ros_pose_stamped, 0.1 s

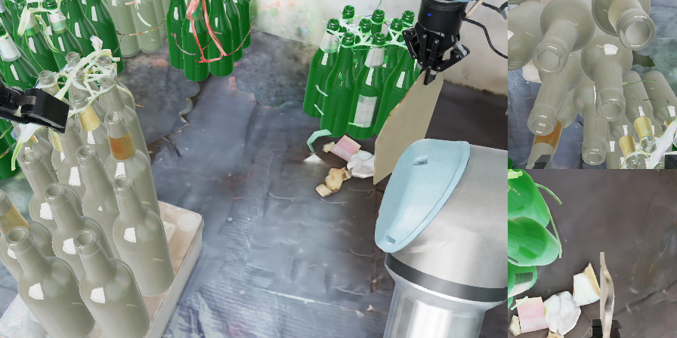R 766 -228 268, -5 -10 -99, -66 -74 11, 7. L 374 341 426, 50 -1 -87, -1 100 -2, 87. Camera -4 1 850, 63 9 -77, 16 -99 2
right_pose: {position: {x: 0.7656, y: -0.2284, z: 0.2679}, orientation: {x: 0.934, y: -0.353, z: -0.004, w: 0.056}}
right_gripper: {position: 0.0068}
left_pose: {position: {x: 0.3743, y: 0.3411, z: 0.4257}, orientation: {x: -0.008, y: 0.966, z: -0.006, w: 0.259}}
left_gripper: {position: 0.0870}

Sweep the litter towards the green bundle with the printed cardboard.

right_pose: {position: {x: 0.7528, y: -0.2125, z: 0.2801}, orientation: {x: 0.890, y: -0.450, z: -0.031, w: 0.071}}
right_gripper: {position: 0.0000}
left_gripper: {position: 0.0871}
